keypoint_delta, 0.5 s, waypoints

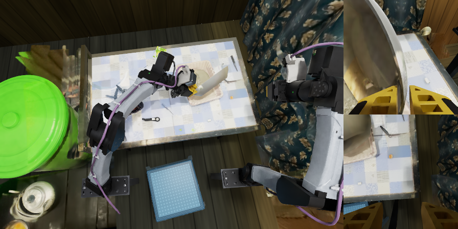R 345 563 267, -3 89 45, 100 0 7, 34. L 90 722 344, 91 38 -15, -14 -7 -99, 7. Camera 876, -1 95 31, 100 1 0

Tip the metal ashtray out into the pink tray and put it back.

R500500500496501499505501500 L497432462451583555448573540
